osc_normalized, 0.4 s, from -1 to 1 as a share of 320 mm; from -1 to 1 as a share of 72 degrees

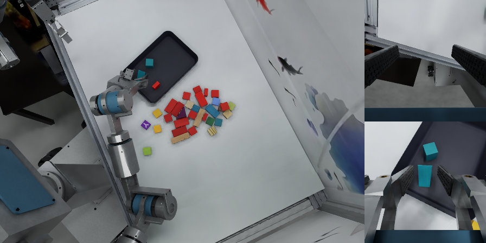R 515 107 58, 51 25 -82, 44 -90 0, 45. L 411 390 159, -1 -1 -100, -5 -100 1, 92. Camera 379 -265 1096, 11 12 -99, 70 -71 0

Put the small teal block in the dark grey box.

[0.006, -0.008, 0.027, -0.006, 0.000, -0.005, -0.21, 0.000, 0.000, 0.000, 0.000, 0.000, 0.000, -0.98]
